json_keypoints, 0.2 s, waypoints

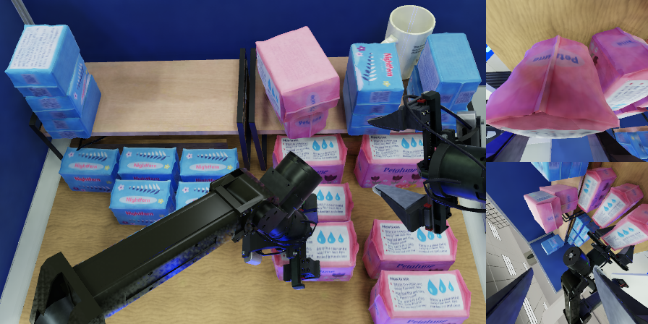R 338 -132 367, 53 66 -53, -58 -18 -80, 88. L 315 -69 124, 8 -46 -89, 100 2 8, 70. Camera 5 -5 859, 54 8 -83, 5 -100 -6
{"right": {"points": [273.9, -210.8, 430.8, 369.1, -122.4, 410.0, 306.9, -141.6, 323.9]}, "left": {"points": [305.5, -14.3, 230.6, 360.3, -68.2, 128.0, 270.4, -69.8, 120.5]}}

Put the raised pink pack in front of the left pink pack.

{"right": {"points": [273.0, -210.6, 430.3, 369.1, -122.7, 410.4, 306.9, -141.4, 323.5]}, "left": {"points": [312.7, -14.8, 210.1, 344.9, -69.7, 105.5, 295.7, -69.9, 102.0]}}
